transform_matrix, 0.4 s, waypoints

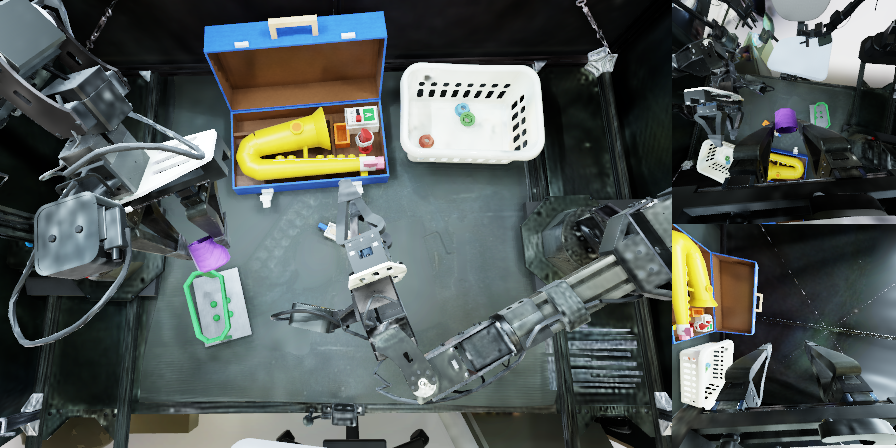R 5 -14 385, 94 34 -9, 2 18 98, 49. L -65 135 453, -50 -31 -81, -26 95 -20, 31. Camera -136 -5 860, 22 2 -98, -1 -100 -2
right matrix: -0.351 0.023 0.936 0.005 0.922 0.183 0.341 -0.014 -0.164 0.983 -0.086 0.385; gripper: 0.049
left matrix: -0.824 -0.257 -0.504 -0.065 -0.108 0.946 -0.307 0.135 0.556 -0.198 -0.807 0.453; gripper: 0.031

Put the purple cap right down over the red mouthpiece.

right matrix: -0.354 -0.142 0.924 -0.001 0.917 0.143 0.373 -0.004 -0.185 0.980 0.079 0.391
left matrix: -0.663 -0.325 -0.674 -0.005 -0.100 0.931 -0.351 0.104 0.742 -0.165 -0.650 0.443; gripper: 0.000
